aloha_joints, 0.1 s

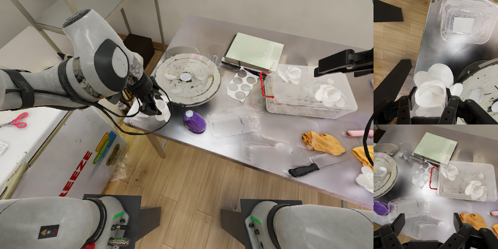R joints -5 -64 -5 -160 -1 123 -9, 344 -355 382, 47 1 -88, 0 -100 0, 90. L joints 5 -16 -26 -153 -38 139 -81, 384 109 161, 1 -30 -95, 100 -2 2, 55. Camera 52 -16 688, 44 3 -90, 3 -100 -2
[0.082, -0.276, -0.455, -2.665, -0.667, 2.425, -1.407, 0.61, -0.086, -1.120, -0.096, -2.794, -0.011, 2.144, -0.152, 1.00]

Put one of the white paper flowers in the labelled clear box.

[0.158, -0.242, -0.400, -2.587, -0.535, 2.335, -1.364, 0.17, -0.086, -1.120, -0.096, -2.794, -0.011, 2.144, -0.152, 1.00]
